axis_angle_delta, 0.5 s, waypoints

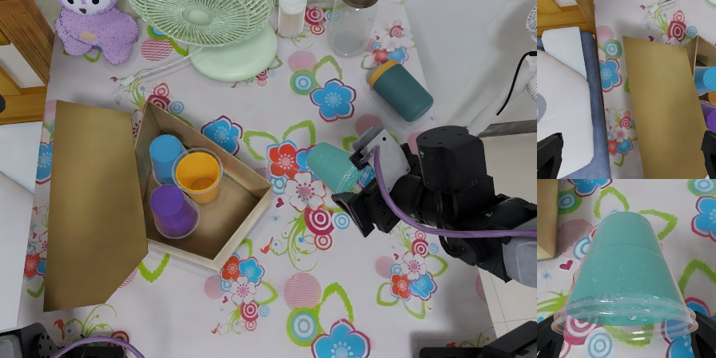R 271 -132 94, 51 53 -68, 71 -70 -2, 81. L 269 352 308, 45 0 -89, 1 -100 1, 90. Camera 2 6 712, 40 0 -92, 0 -100 0

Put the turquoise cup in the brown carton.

right position: 0.4 0.2 1.2; rotation: 0.44 -0.90 -0.07 1.5; gripper: 7.9
left position: 0.0 0.0 0.0
